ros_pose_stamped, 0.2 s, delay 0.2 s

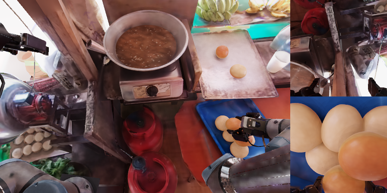R 366 -340 70, 32 45 -83, -82 58 0, 77. L 377 372 498, 46 1 -89, -3 100 0, 88. Camera 80 -1 842, 46 10 -88, 11 -99 -5
right_pose: {position: {x: 0.3657, y: -0.3405, z: 0.0702}, orientation: {x: -0.440, y: 0.851, z: 0.131, w: 0.257}}
right_gripper: {position: 0.0766}
left_pose: {position: {x: 0.3774, y: 0.3719, z: 0.4977}, orientation: {x: -0.013, y: 0.971, z: 0.002, w: 0.237}}
left_gripper: {position: 0.0876}

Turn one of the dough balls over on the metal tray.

right_pose: {position: {x: 0.3607, y: -0.3536, z: 0.0966}, orientation: {x: -0.432, y: 0.855, z: 0.129, w: 0.258}}
right_gripper: {position: 0.0762}
